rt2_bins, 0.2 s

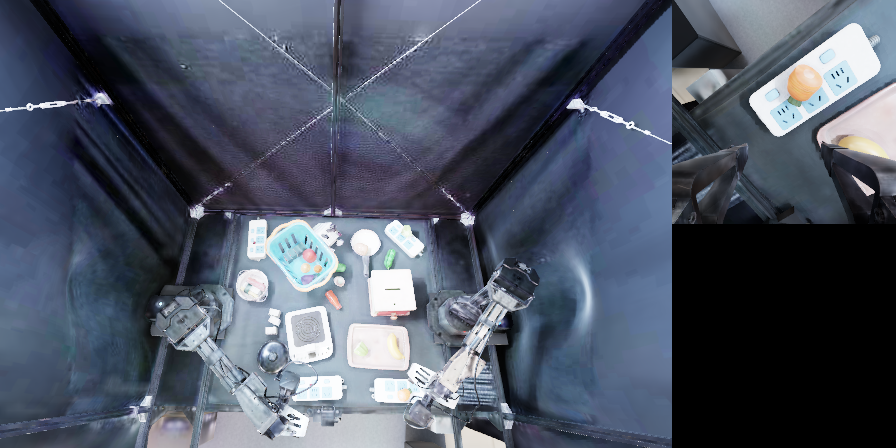R -233 -300 121, -7 5 -100, 59 81 0, 62. L -325 121 186, -6 -7 -100, 24 97 -8, 62. Camera -223 3 1253, 44 -1 -90, 2 -100 2

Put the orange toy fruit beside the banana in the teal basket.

0 116 145 115 128 128 122 0 128 128 128 128 128 128 0
